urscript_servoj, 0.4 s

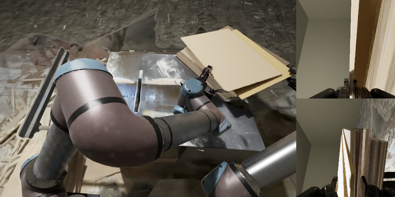R joints 31 -28 47 -32 -19 -256, 680 -691 125, 64 77 -7, -6 -4 -100, 45. L joints 33 -48 84 -35 64 -269, 665 -267 165, 86 -51 0, 0 0 -100, 9. Camera 92 -4 759, 53 6 -84, 6 -100 -3
servoj([0.5427, -0.4805, 0.8179, -0.5545, -0.3371, -4.4744]) # right
rq_move(125) # right
servoj([0.5724, -0.8359, 1.4594, -0.6191, 1.1088, -4.6997]) # left
rq_move(229) # left

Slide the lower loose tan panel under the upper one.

servoj([0.5371, -0.4401, 0.7738, -0.3430, -0.2763, -4.6883]) # right
rq_move(255) # right
rq_move(254) # left
